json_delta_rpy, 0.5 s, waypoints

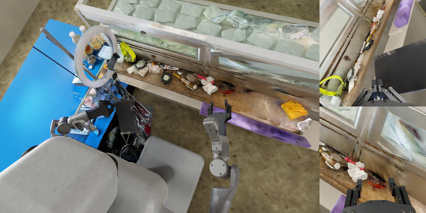R 415 -179 174, 93 32 -18, 37 -84 40, 52. L 271 273 109, 72 -67 -17, -56 -42 -72, 3. Camera 181 -165 940, 18 26 -95, 38 -91 -18

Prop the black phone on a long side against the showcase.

{"right": {"position": {"x": -22.2, "y": 15.4, "z": 1.5}, "rotation": {"roll": -8.0, "pitch": -2.9, "yaw": 5.4}, "grip": 0.64}, "left": {"position": {"x": 28.4, "y": -56.8, "z": 10.9}, "rotation": {"roll": 2.5, "pitch": -3.6, "yaw": -5.8}, "grip": 0.00}}
